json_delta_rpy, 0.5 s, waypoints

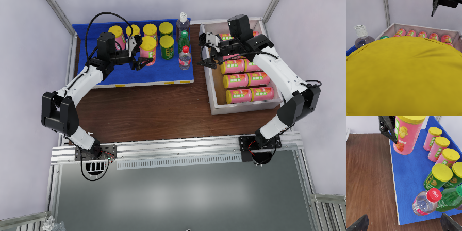R 332 -113 291, 20 82 -53, 98 -16 11, 84. L 378 107 249, 28 -91 -30, -95 -30 1, 68. Camera -181 21 1031, 32 -1 -95, -6 -100 -1

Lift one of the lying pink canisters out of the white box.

{"right": {"position": {"x": 23.9, "y": -155.4, "z": -94.5}, "rotation": {"roll": -24.7, "pitch": 0.5, "yaw": -1.0}, "grip": 0.87}, "left": {"position": {"x": 112.3, "y": 185.8, "z": 14.5}, "rotation": {"roll": -4.2, "pitch": -3.0, "yaw": 37.3}, "grip": 0.62}}
